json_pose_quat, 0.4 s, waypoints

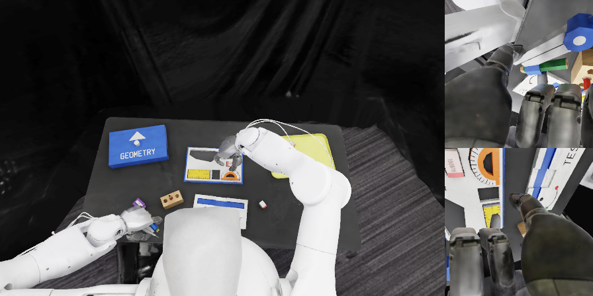R 483 -53 123, -22 -1 -98, -64 -75 16, 28, tips -45 -78 198, -43 -114 198, -22 -77 99, -3 -78 93, 16 -85 82. L 234 239 113, -7 -12 -99, 87 -49 -1, 37, tips -50 70 198, -51 117 198, -28 75 100, -8 77 94, 9 86 86. Camera 78 -28 1154, 43 -1 -90, -1 -100 0
{"right": {"position": [0.483, -0.053, 0.123], "rotation": [0.046, 0.931, -0.348, -0.102], "gripper": 0.028, "thumb": [-0.045, -0.078, 0.198], "index": [-0.043, -0.114, 0.198], "middle": [-0.022, -0.077, 0.099], "ring": [-0.003, -0.078, 0.093], "little": [0.016, -0.085, 0.082]}, "left": {"position": [0.234, 0.239, 0.113], "rotation": [0.031, 0.860, 0.506, -0.062], "gripper": 0.037, "thumb": [-0.050, 0.070, 0.198], "index": [-0.051, 0.117, 0.198], "middle": [-0.028, 0.075, 0.100], "ring": [-0.008, 0.077, 0.094], "little": [0.009, 0.086, 0.086]}}

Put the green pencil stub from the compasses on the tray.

{"right": {"position": [0.457, -0.042, 0.147], "rotation": [0.067, 0.840, -0.483, -0.238], "gripper": 0.027}, "left": {"gripper": 0.030}}
